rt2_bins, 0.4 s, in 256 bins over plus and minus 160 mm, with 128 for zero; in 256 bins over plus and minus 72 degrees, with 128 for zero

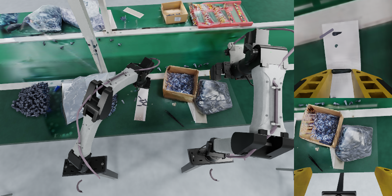R 274 -356 309, 43 2 -90, -2 -100 -3, 94. L 436 -3 36, 34 -7 -94, -24 -97 -1, 28. Camera -122 -8 871, 49 -1 -87, -7 -100 -3

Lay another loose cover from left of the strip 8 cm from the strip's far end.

0 128 128 128 128 128 128 0 128 128 128 128 128 128 208
